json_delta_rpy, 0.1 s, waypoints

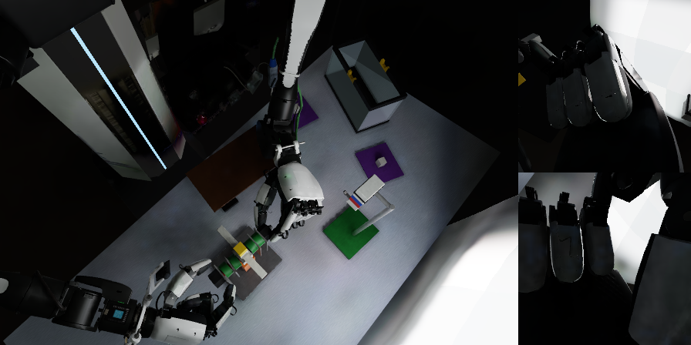R 457 -87 172, -5 100 7, -94 -7 33, 51, tips 39 105 69, 40 30 75, 23 74 8, 39 72 -5, 53 72 -17. L 449 50 173, 8 -99 -7, 89 4 46, 26, tips 30 -98 71, 31 -45 74, 19 -74 9, 32 -73 -5, 47 -73 -20. Camera 541 -50 857, -27 23 -93, 65 76 0

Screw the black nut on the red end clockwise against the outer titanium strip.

{"right": {"position": {"x": 1.0, "y": -4.8, "z": -1.6}, "rotation": {"roll": -0.6, "pitch": -4.8, "yaw": 0.1}, "grip": 0.62, "thumb": {"thumb_x": 0.0, "thumb_y": -0.3, "thumb_z": 0.0}, "index": {"index_x": 0.0, "index_y": 0.3, "index_z": -0.1}}, "left": {"position": {"x": 0.2, "y": 0.6, "z": 0.0}, "rotation": {"roll": -0.1, "pitch": 0.3, "yaw": -0.3}, "grip": 0.13, "thumb": {"thumb_x": 0.1, "thumb_y": 0.0, "thumb_z": -0.1}, "index": {"index_x": 0.0, "index_y": 0.3, "index_z": 0.1}}}
